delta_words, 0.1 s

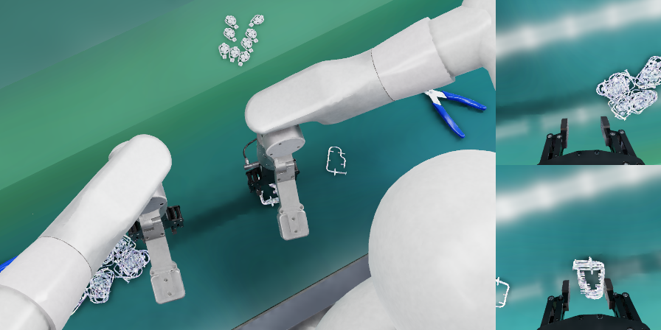R 43 1183 430, 1 100 -1, -96 0 -28, 43. L -148 1120 325, 0 100 0, -95 0 -31, 42. Camera 1221, 0 93 37, 100 0 0

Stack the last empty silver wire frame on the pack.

R right 23 up 8 away 12 cw 3 L right 0 open 1
